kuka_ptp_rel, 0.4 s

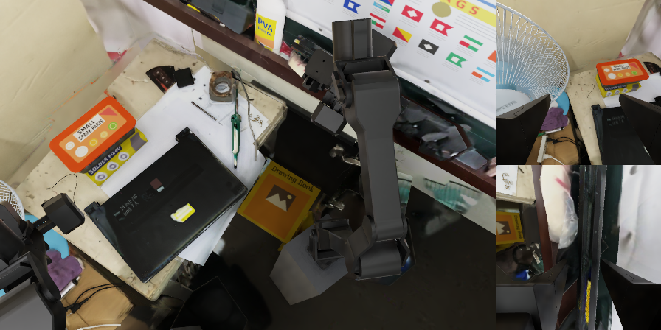R joints -28 71 92 -76 17 -55, 217 -408 318, 36 -52 -78, 23 -76 61, 41. L joints 0 69 74 -45 -1 0, 349 233 291, 78 2 -63, 1 -100 -1, 86. Camera -19 8 1000, 29 -21 -93, -59 -81 0

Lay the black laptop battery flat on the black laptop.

R: PTP_REL {A1 -0.90, A2 0.88, A3 -0.97, A4 1.60, A5 0.29, A6 0.46}
R: GRIP(42.5)
